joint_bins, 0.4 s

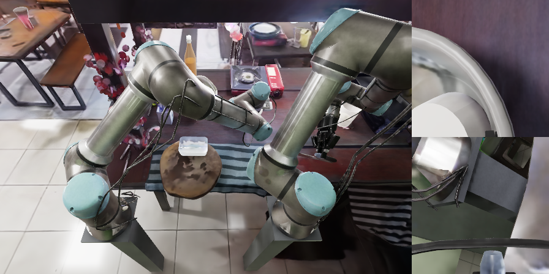R joints 48 -61 110 -81 -111 53, 251 -510 135, -83 26 -50, 56 26 -79, 20. L joints 27 -41 83 -142 -71 -152, 538 -240 58, 36 1 -93, -93 -1 -36, 3. Camera -265 -13 901, 63 0 -78, -1 -100 0

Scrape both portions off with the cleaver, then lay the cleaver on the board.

128 128 128 128 128 128 0 128 128 128 128 128 128 0
